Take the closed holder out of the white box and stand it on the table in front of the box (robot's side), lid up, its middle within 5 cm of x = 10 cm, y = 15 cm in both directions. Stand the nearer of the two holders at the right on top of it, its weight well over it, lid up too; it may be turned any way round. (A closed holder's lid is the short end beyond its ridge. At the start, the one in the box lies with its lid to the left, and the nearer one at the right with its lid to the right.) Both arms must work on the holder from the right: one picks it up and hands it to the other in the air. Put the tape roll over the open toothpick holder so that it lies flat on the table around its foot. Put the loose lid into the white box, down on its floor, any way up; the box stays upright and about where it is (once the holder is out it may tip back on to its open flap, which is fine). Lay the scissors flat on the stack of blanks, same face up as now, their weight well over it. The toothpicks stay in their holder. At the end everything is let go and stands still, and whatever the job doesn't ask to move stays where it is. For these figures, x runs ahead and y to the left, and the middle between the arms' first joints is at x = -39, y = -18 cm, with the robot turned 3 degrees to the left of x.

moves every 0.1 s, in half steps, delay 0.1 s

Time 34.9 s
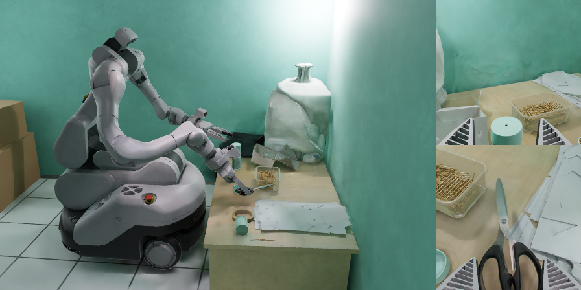C520 R529710674560577522535500406070e411647613 L512685776585520452451500413069e393603834

hold
hold
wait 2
R504500495 L502498488506504499500
R510500490502502501490 L502498478508506499500
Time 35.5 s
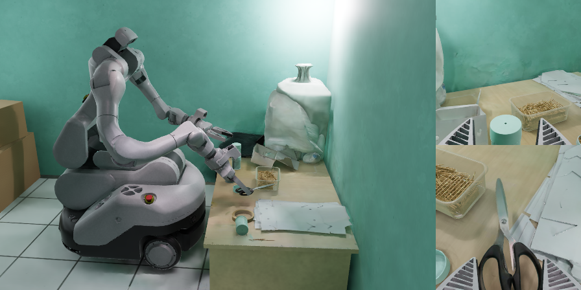C520 R529709674560577523535500406070e411646613 L512685775585521451450501413069e394602834

R519502477500506500490 L503498461517512496500
R523502472500506500490 L506496448522516492500
R529500467500506500490 L509492438525518492500e506492502
R536498462500508500490 L510490434528518492500e502494501
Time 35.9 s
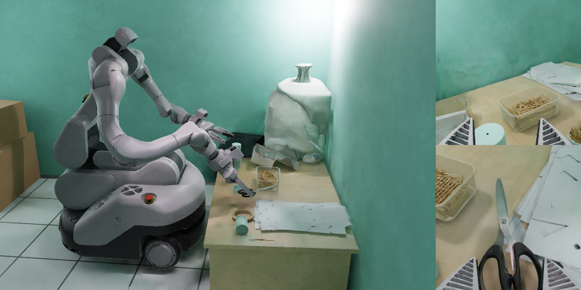C520 R532710670560577521533500405070e413646613 L513684766581524446442514420069e397600834

R539496459500510500490 L511492436528516492500
R539496462500508500490 L510492434528518492500
R538498464500508500490 L509492430528520492500
R539498462500508500490 L509492430528520492500e508502499
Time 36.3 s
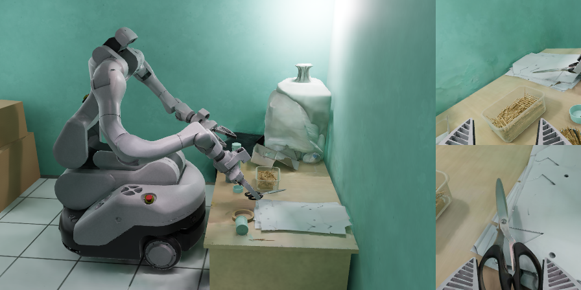C520 R539709662561577517527500404070e417645613 L515682753575531441434533433069e400597835

R540498460500508497490 L510492431528520492500e501512498
R541496456500508497490 L518486437526516490500
R540498458500508500490 L512500438521512499500
R544498456498510499490 L510514441516510508500e536510494
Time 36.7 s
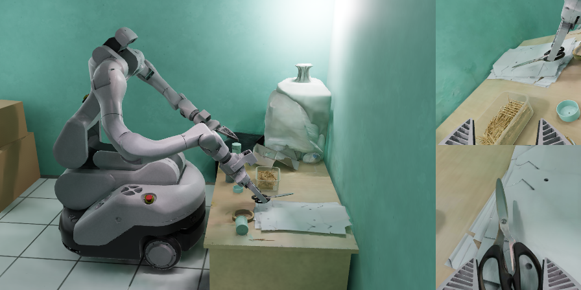C520 R546710655562577514522501402070e420643613 L516682739568539439428547450069e404598834

R541500459498508499490 L510526446509504518500e528534492
R537504461501508498490 L521526452504498521500
R534512465498506499490 L524526455498496524500
R528520469498506499490 L528524456498496524500e531568478
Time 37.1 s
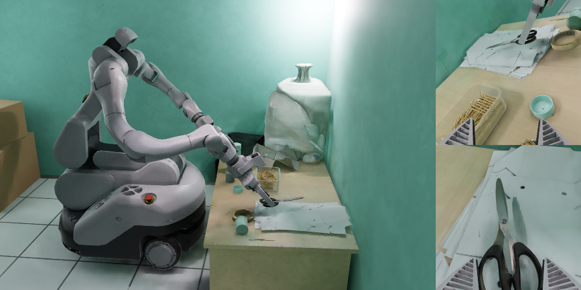C520 R554710647563577511516500401070e424642614 L514692728559554440419538455069e412603832

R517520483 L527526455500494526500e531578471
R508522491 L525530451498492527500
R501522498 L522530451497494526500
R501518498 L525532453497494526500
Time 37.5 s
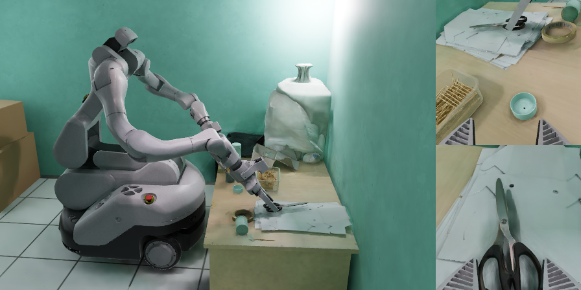C520 R557714643563577509514500401070e426642615 L515702719548566442415520452069e420616827

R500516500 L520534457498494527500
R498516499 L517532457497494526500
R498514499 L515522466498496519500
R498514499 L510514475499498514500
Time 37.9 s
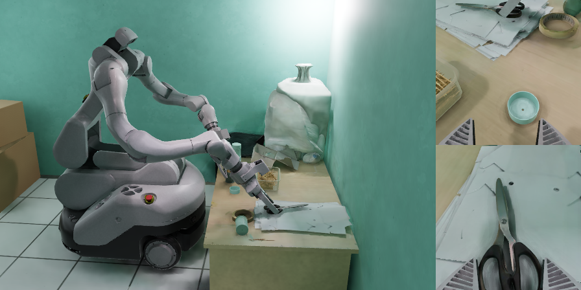C520 R557715643563577509514500401070e426642615 L517710711537573443414504449069e430626818

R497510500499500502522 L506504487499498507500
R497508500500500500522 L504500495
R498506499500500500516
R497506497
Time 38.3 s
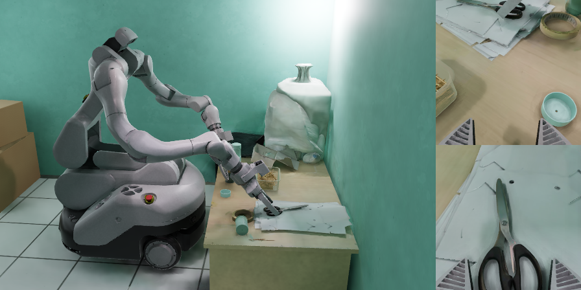C520 R557716644563577509514501401089e426642616 L518712709534575443414500448069e434627815

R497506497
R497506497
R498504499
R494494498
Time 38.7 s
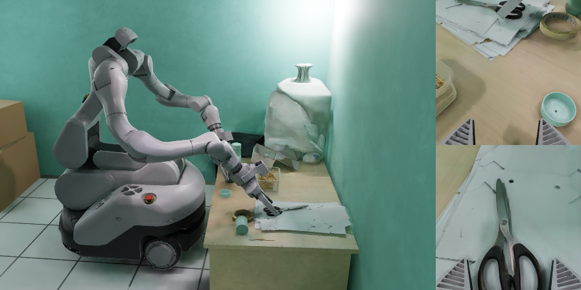C520 R557717643563577509514501401090e425642616 L518712709534575443414500448069e434627815

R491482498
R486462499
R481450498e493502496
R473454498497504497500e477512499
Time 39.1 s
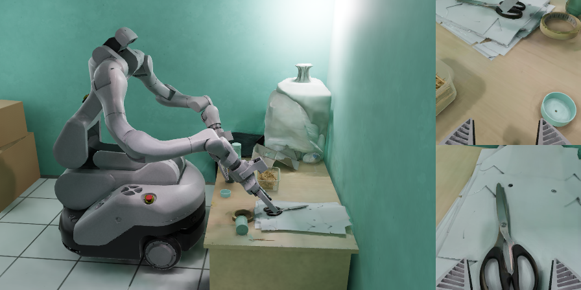C520 R556711643564577509514500401090e424642614 L518712709534575443414500448069e434627815

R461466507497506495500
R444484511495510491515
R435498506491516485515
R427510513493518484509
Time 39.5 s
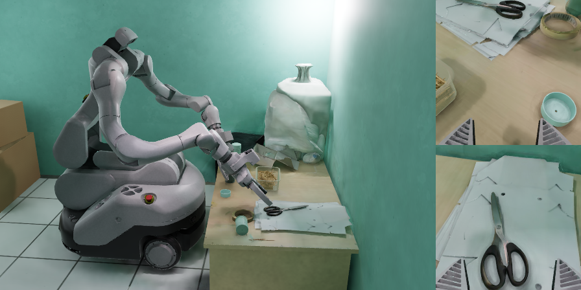C520 R548704642569572501507495400099e415646614 L518712709534575443414500448069e434627815

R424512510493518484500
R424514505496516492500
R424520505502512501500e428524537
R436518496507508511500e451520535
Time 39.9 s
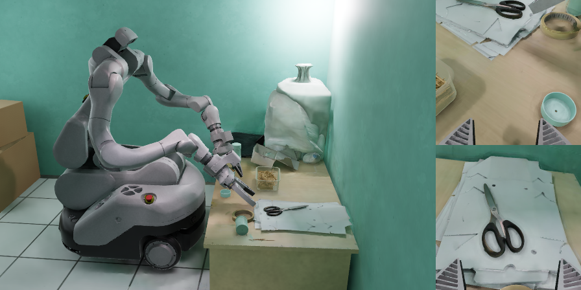C520 R535705642575566489494490401104e397652617 L518712709534575443414500448069e434627815

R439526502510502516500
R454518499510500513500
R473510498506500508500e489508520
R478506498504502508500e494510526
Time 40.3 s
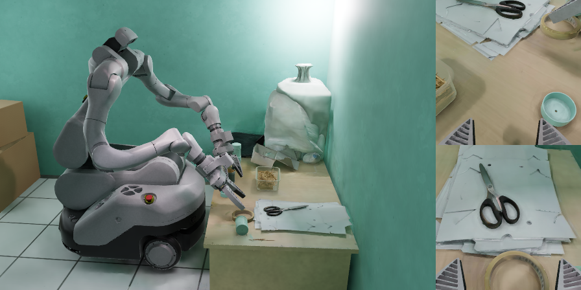C520 R525708641569572491492495400104e391653621 L518712709534575443414500448069e434627815

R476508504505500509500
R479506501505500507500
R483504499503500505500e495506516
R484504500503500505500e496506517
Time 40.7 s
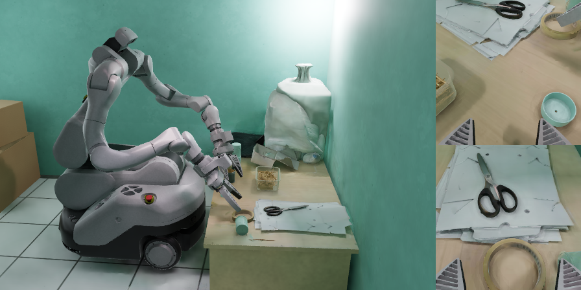C520 R522710641566575492491497400104e391654623 L518712709534575443414500448069e434627815

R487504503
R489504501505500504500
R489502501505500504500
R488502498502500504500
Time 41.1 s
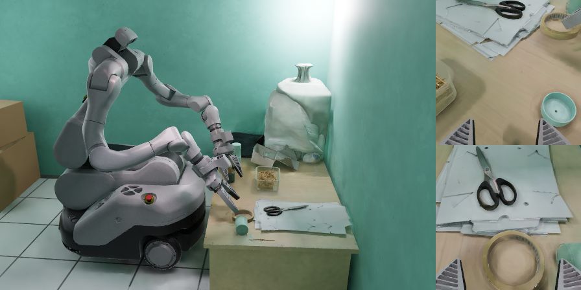C520 R519711640563577494491499400104e390655625 L518712709534575443414500448069e434627815

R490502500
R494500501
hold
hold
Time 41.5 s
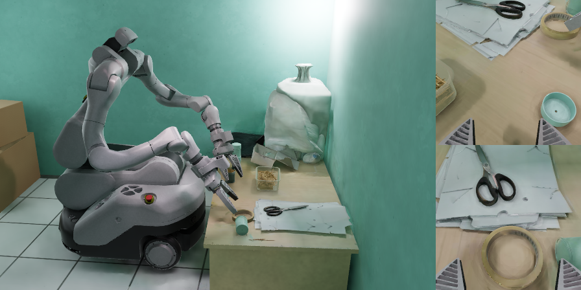C520 R517711640562578494491499400104e390655625 L518712709534575443414500448069e434627815

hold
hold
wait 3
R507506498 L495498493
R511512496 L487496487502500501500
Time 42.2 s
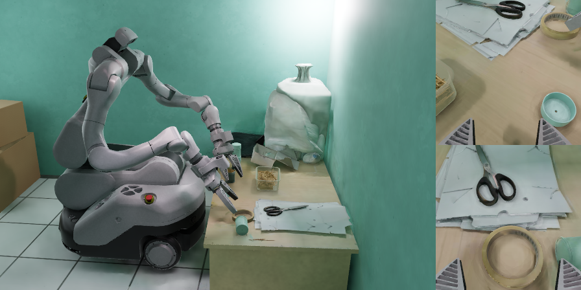C520 R517711640562578494491500400104e390655625 L518712709534575443414500448069e434627815

R516514493 L471498479505500504500
R516514493 L462500474508500506500
R518516494 L453500469506500505500
R519516495 L450500467
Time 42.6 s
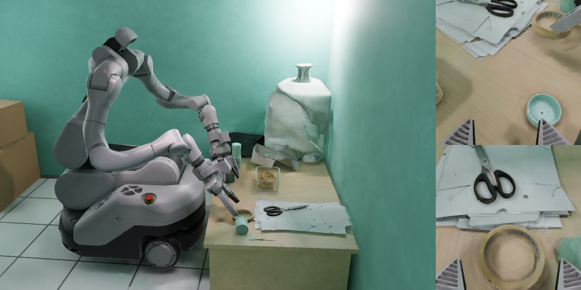C520 R519715639562579495492500400104e391655625 L513711704533577445415500448069e434630813

R522516495 L444504462497500500500
R522516495 L442506460494500498500
R519512495 L474518466
R517510496 L506528471
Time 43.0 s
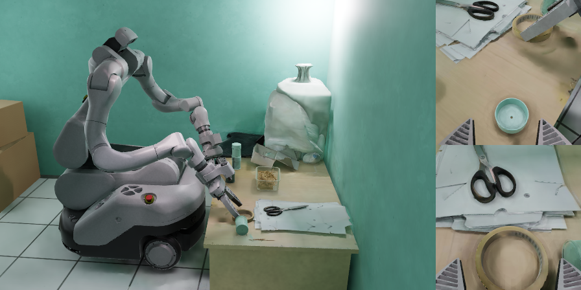C520 R522719639562579495491500400104e393655625 L504712697534576444415499448069e430635810

R514508496 L526530475
R514508496 L526530475
R513506497 L521526478e522506479
R510504498 L515522484e518502484
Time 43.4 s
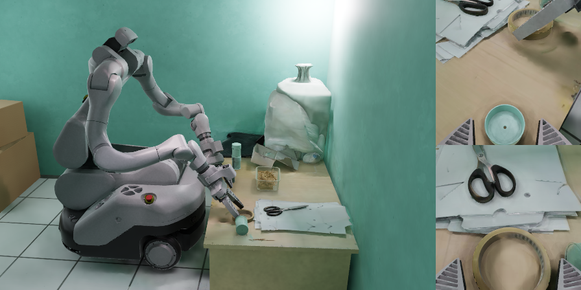C520 R524721639562579495491500400104e394655625 L506719691534576444415499448069e433638805

R507502498 L513514490
R507502498e505504509 L508510494
R507502498500500500467e505504509 L506504499500500500467
R504502498502500501467 L506500502501500498467
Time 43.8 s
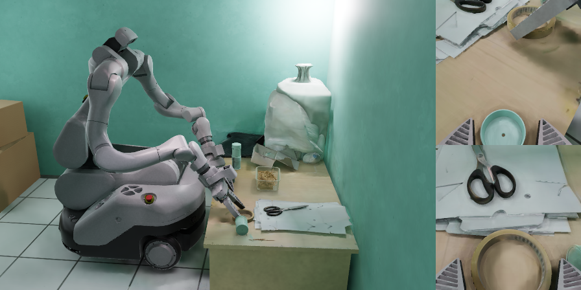C520 R525722639562578495491500400095e394655625 L507722689533576444415499448061e435639803

R504498498500500500484 L504500501501500498484
R503498500500500500485 L503500503501500498484
R503498500500500500485 L505500504501498498484
R503498500500500500486 L503500505
